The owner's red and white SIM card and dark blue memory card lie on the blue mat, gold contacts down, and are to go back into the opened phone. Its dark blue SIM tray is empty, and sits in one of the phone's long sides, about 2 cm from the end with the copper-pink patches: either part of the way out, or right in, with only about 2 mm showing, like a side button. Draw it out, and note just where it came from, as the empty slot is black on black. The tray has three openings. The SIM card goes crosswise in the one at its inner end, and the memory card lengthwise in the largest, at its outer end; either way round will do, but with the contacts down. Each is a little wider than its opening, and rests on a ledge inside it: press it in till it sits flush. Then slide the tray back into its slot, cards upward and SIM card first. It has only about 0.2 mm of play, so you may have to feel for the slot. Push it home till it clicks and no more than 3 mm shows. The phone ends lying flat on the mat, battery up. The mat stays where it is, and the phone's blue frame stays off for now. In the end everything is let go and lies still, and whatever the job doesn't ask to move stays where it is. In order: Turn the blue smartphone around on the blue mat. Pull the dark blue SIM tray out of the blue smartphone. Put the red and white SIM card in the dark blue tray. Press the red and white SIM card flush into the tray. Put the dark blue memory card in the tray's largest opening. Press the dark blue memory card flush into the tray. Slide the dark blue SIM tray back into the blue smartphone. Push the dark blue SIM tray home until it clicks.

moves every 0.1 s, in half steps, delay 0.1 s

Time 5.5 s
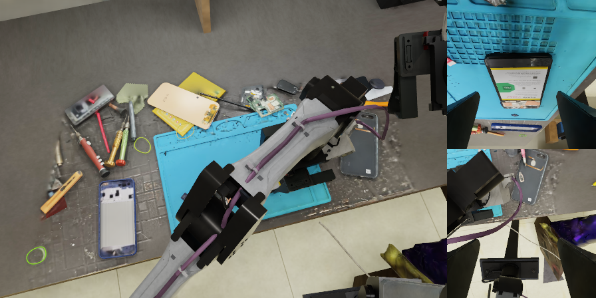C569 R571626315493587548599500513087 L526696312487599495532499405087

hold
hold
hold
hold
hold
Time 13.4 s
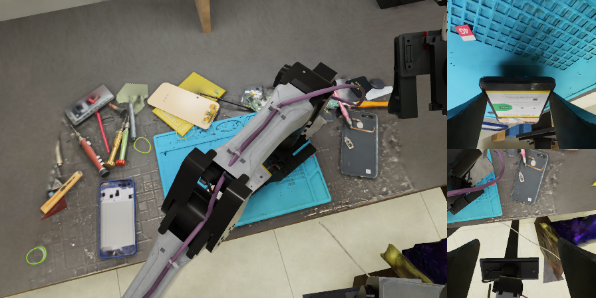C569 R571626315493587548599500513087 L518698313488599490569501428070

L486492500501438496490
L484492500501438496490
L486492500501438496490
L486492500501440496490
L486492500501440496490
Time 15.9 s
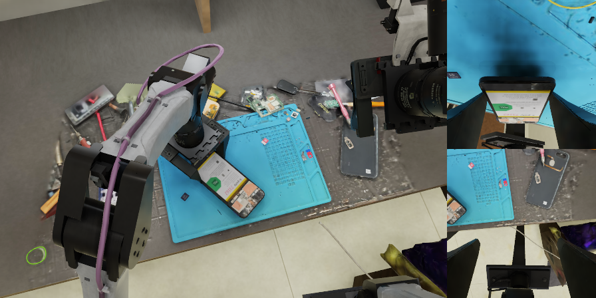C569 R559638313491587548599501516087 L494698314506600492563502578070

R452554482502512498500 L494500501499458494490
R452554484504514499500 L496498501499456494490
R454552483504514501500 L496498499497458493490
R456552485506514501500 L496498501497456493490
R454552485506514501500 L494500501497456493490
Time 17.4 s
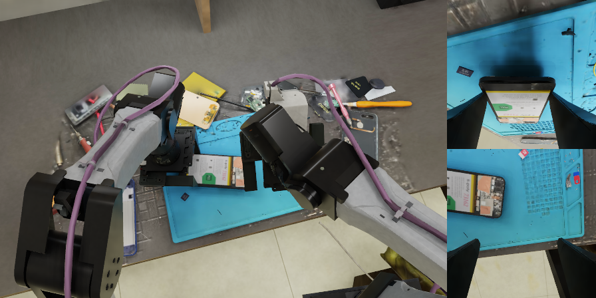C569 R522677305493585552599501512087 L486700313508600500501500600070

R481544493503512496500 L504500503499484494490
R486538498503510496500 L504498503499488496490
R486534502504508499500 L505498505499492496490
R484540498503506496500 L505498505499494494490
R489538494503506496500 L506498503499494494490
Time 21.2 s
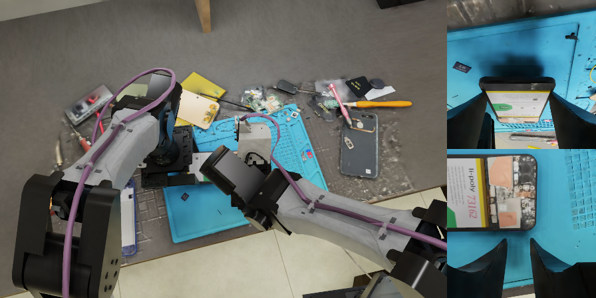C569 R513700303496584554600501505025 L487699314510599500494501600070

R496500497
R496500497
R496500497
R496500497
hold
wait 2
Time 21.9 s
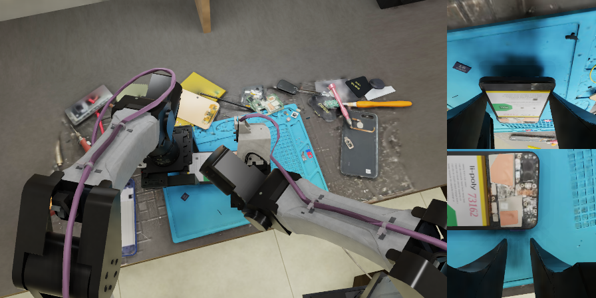C569 R513700303495585553600502505025 L487699314510599500494501600070

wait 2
R501500508
R500498514500502502500
R498498514
R495496519
R494494525
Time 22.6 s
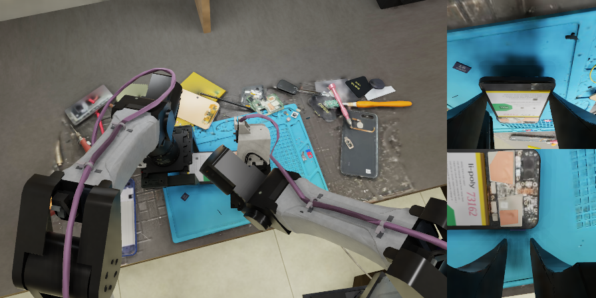C569 R513701303495586551600502505025 L487699314510599500494501600070

R494492525
R492488523
R493488521
R493488521
R493488519
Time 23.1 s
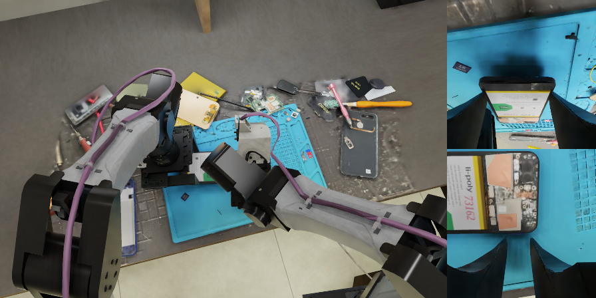C569 R513701303495586551600503505025 L487699314510599500494501600070

R493488519
R494490515
R496492510
R499496504
hold
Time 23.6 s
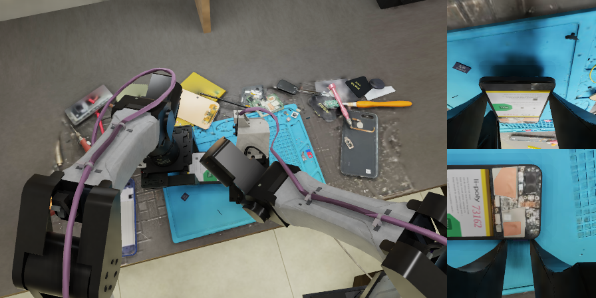C569 R512700306494585552600504505025 L487699314510599500494501600070

hold
hold
R500500500500502500494
R500498500500502500494
R500500500500502500489
R500500500500502500489
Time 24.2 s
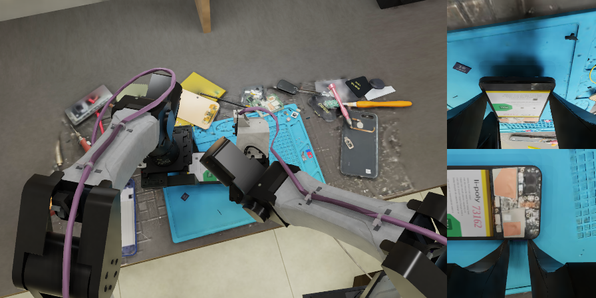C569 R512700306495585552600503505018 L486699314510600500494501600070

R500500500500502500493
R498498500500500500495
R498498500500500500495
R498498500500500500495
R499498494502500500505
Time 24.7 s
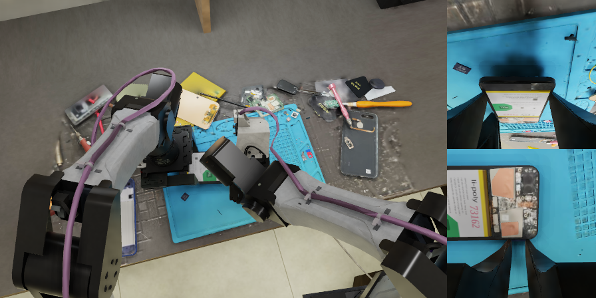C569 R512700306495585552600503505014 L486699314510600500494501600070

R498498488
R501500482
R503500478
R504500476
R504500472
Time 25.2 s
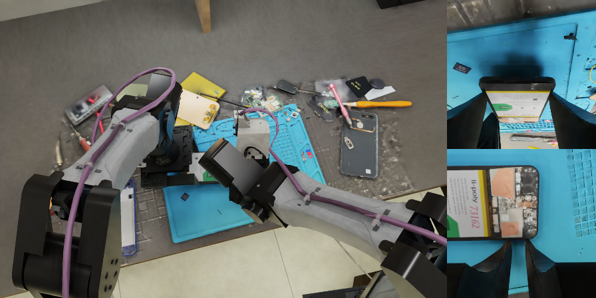C569 R512700305496585553600502503014 L486699314510600500495501600070

R505500466
R506500462
R506500464
R505502468
R505504470495496503500
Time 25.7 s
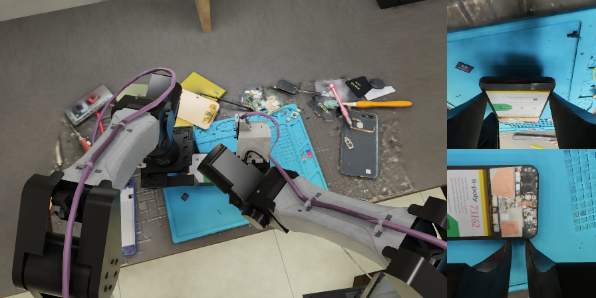C569 R512700304497584555600502502014 L487699313511599499496501600070

R505504470493496503500 L497502504
R503504470493494503500 L497502504
R503504470493494503500 L497502504
R502506472494494501500 L497502504
R500504486
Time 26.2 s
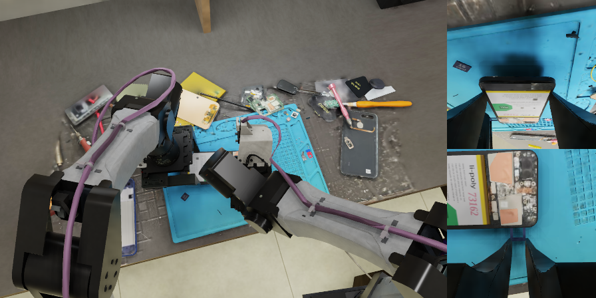C569 R513700302496584553600503503014 L487699314511599500493501600070

R501502496
L501500496
L501500496
L503500496
L503500496
L503500496
hold
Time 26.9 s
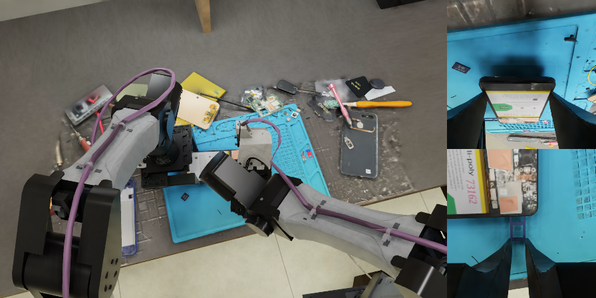C569 R513700300495585552600503504014 L486699314510600500492501600070

hold
R504500503
R504500503
R504500503502500500514
R504500503502502500512
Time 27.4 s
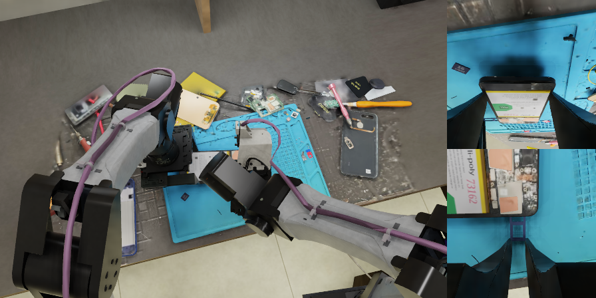C569 R513700300495585552600503504018 L486699314510600500494501600070

R501500504502502500507
R499498506
R499498506
R499498506
R501498506496500499500
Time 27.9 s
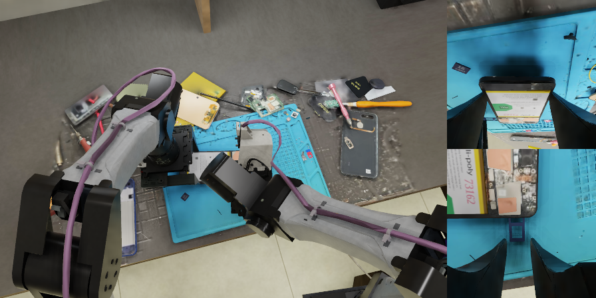C569 R513700300495585552600503504026 L486699314510599500495501600070

R501496506490500498500
R497494506476500496500 L498504500
R490490513468498499500 L498508500
R483494516459498502500 L500512500
R484500510455496501500 L500516500
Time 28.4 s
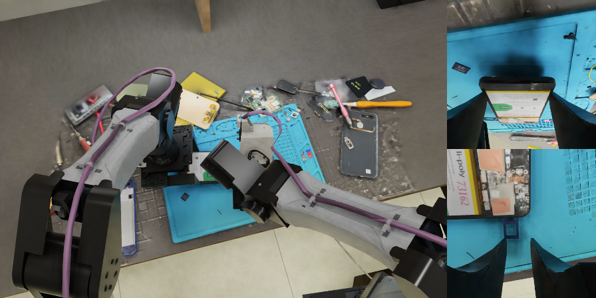C569 R515699300499591542600500503026 L487699314510599500495500600070

R483502507451494503500 L500520498
R481500507451494503500 L499522496
R481500507455494505500 L499522494
R481500507457494505500 L499522494
R483502505465496507500 L499518494
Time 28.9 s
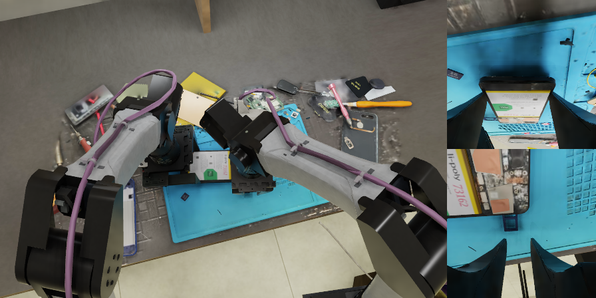C569 R515697302503599511600497503026 L487702315510599501495500600070

R483504505473496506500 L497514493
R486504502483498505500 L497510493
R488504502489498506500 L499510494
R491504503491500505500 L499510494
R493504505493500503500 L499510494
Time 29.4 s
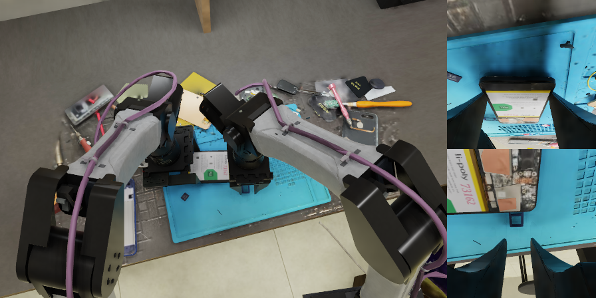C569 R513697302501600502600499505026 L487702315510599501495500600070

R493504505493500503500 L497510493
R495506503 L497510493
R498504502 L497508493
L497508493
L497506495
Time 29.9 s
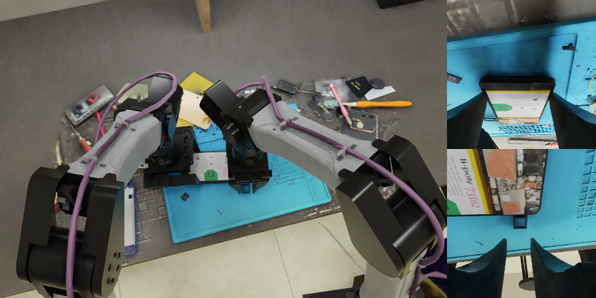C569 R512697302500600499600501505026 L487703315511599500494500600070

L497504495
L496502497
L496502497
L498502498
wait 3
R502508502
R503514507
R505518505
R503514505500498500500
R502516502
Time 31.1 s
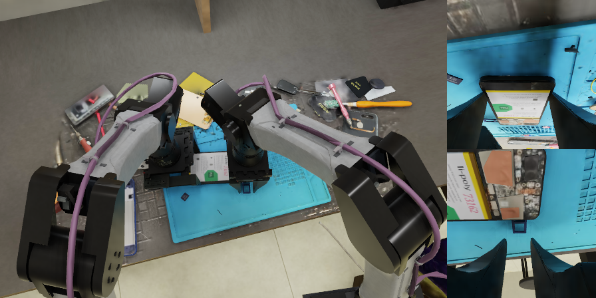C569 R513699303500600498600500505026 L487703315511599500494500600070

R502520500
R502522498
R505520495
R507516491
R510514489
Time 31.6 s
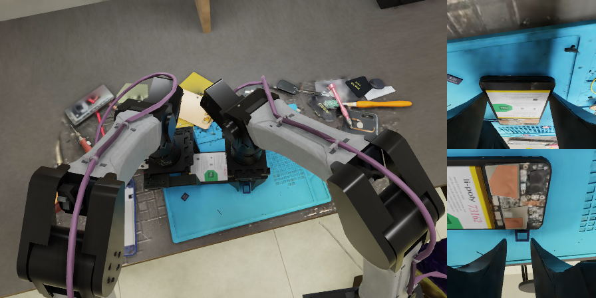C569 R512701305499600500600501506026 L487703315511599500494500600070

R510514489
R510514489
R510514489
R508510489
R505506495
R502502498
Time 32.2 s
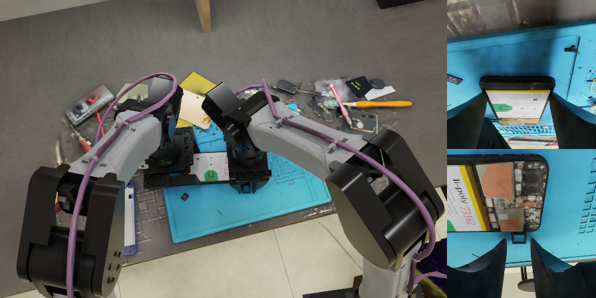C569 R513702303500600498600500506026 L487703315511599500494500600070

hold
hold
R500500500500500500495
R500500500500500500495
R500500500500500500494
R500500500500500500494
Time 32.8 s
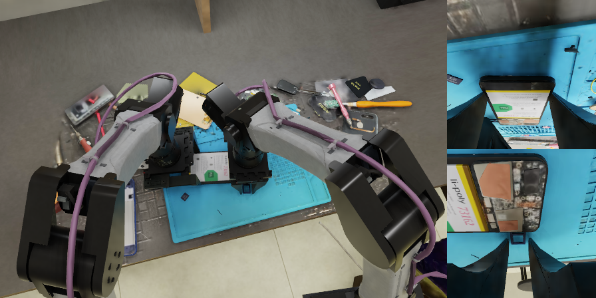C569 R513702303500600498600500506021 L487703315511599500494500600070

R500500500500500500494
R500500500500500500494
R500500500500500500494
R500500500500500500495
R500500500500500500495
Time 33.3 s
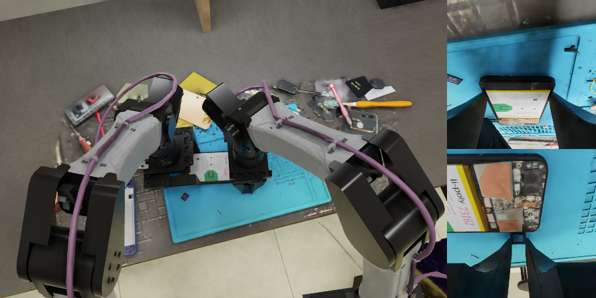C569 R513702303500600498600500506015 L487703315511599500494500600070

R499496496502500500507
R499492492
R499494480
R501494470
R504496464
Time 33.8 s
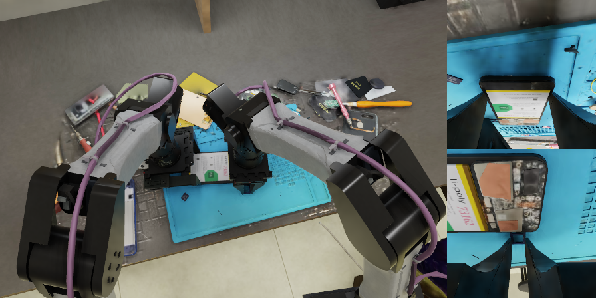C569 R513702303499600499600501506015 L487703315511599500494500600070

R502496460
R502496458
R506496458496486497500
R509496457495474495500
R511498457495464495500
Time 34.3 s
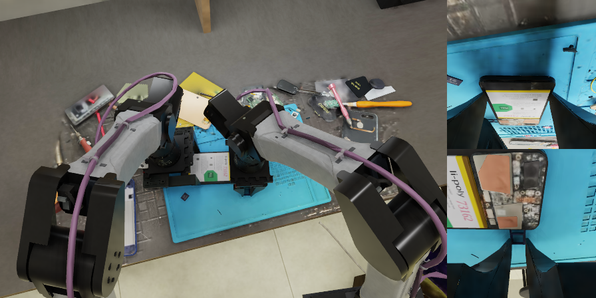C569 R513702302497600503600502506015 L487703315511599501495500600070

R512498459495458495500
R512498461495454495500
R514498460493452495500
R512498463493462495500
R509498465493474495500
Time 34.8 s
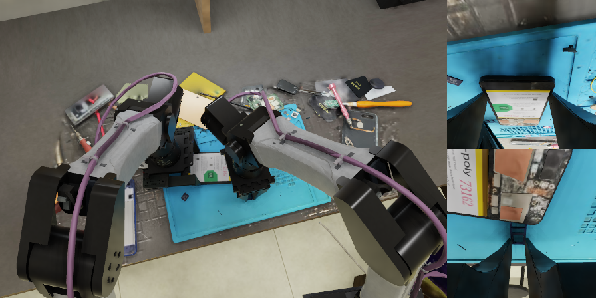C569 R515702299498600502596501529015 L487703315511599501496500600070

R507498469495484495500
R507498471495490495500
R507498471495492495500
R507498471494494497500
R505498479494496497500
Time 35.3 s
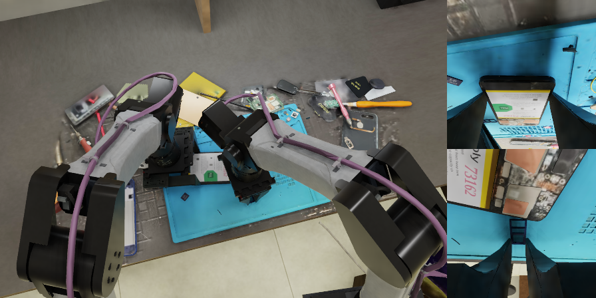C569 R515703297500600501594500535015 L487703315511599501495500600070

R502498488
R497498495
R494498501
R494498501
R494498501
R494498501
R494498501
R494498501
R494498501
R494498501
R496498501
R496498501502500502514 L500500500500498500518
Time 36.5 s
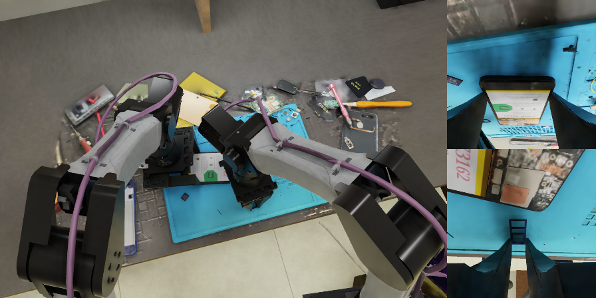C569 R517703295501600499593499536015 L487703315511599501495500600070

R496498501502500502513 L498500500500498500518
R501494506502500500508 L498500502500498500513
R504490513506502501500 L498502510
R501482516510502504500 L498502512
R499472520513502506500 L498502512
R501458520511500506500 L498502512
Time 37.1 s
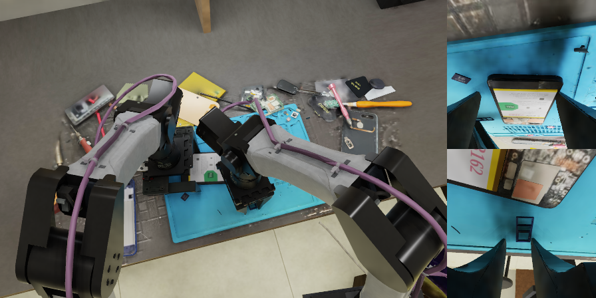C569 R515702294499600498593501537027 L487703313511599498495502600085

R503452519510498504500 L498502512
R509454548508486501500 L500498512
R505452584510474502500 L500494512504498499500
R503462583512474504500 L500494514
R514486589508470499500 L501484516508498499500
